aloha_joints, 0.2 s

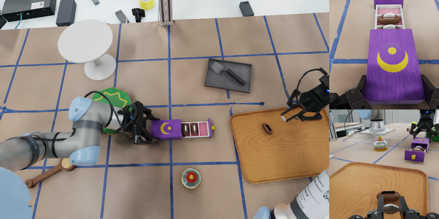R joints 52 -47 85 -58 -66 -172, 467 -432 55, -42 85 -30, 90 44 -1, 23. L joints -91 -112 -131 -25 45 87, 440 44 29, 0 -71 -71, -100 -1 0, 71. Camera 180 -19 796, 41 4 -91, -2 -100 -5
[-1.591, -1.963, -2.280, -0.434, 0.784, 1.525, 0.81, 0.907, -0.812, 1.481, -1.016, -1.146, -2.995, 0.26]

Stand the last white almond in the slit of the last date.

[-1.591, -1.963, -2.280, -0.434, 0.784, 1.525, 0.59, 0.902, -0.773, 1.443, -0.965, -1.144, -3.020, 0.25]
